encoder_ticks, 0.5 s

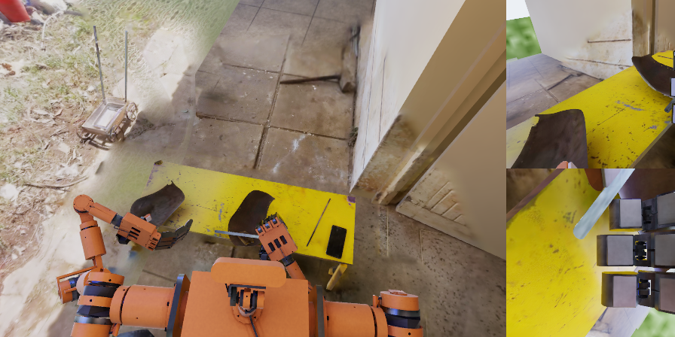R joints 110 -75 -157 -88 -109 36 105, 403 -54 54, 32 -9 -94, -90 30 -33, 14, tips -137 -59 124, -122 -84 121, -89 -101 115, -68 -127 103. L joints -96 -54 -118 86 -106 -135 -21, 401 426 170, 93 -1 -36, 12 -94 31, 121, tips -132 38 143, -217 178 106, -191 209 105, -162 233 93. Camera -133 -17 1412, 55 4 -83, 8 -100 1
3299,1197,263,1046,813,2455,3244,14,-137,-59,124,-122,-84,121,-89,-101,115,-68,-127,103,951,1436,710,3024,847,510,1812,121,-132,38,143,-217,178,106,-191,209,105,-162,233,93

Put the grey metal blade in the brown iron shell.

3288,1190,274,1060,779,2456,3269,12,-136,-58,125,-123,-84,121,-88,-100,115,-68,-126,103,951,1436,710,3024,847,510,1812,121,-132,38,143,-217,178,106,-191,208,105,-161,233,93
